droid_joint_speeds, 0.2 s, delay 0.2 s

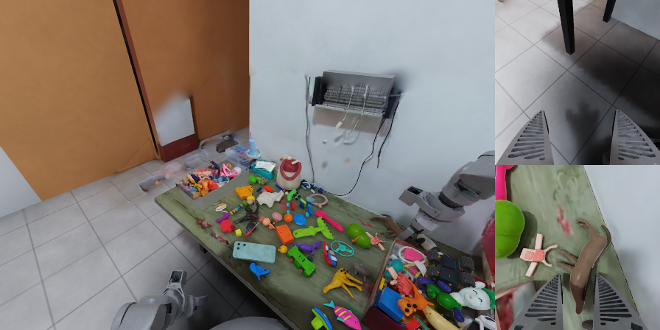R joints 37 -69 -117 -67 54 -37 36, 531 -559 33, 23 1 -97, 50 -86 11, 60. L joints 71 2 -2 -107 -1 57 -2, 403 249 -169, 48 0 -88, 0 -100 0, 119. Base. Camera 40 24 670, 84 0 -54, 0 -100 0

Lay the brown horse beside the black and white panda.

[0.00, 0.00, 0.00, 0.00, 0.00, 0.02, -0.01, 0.30, 0.00, 0.00, 0.00, 0.00, 0.00, 0.00, 0.00, 0.01, 0.000, 0.000, 0.00]
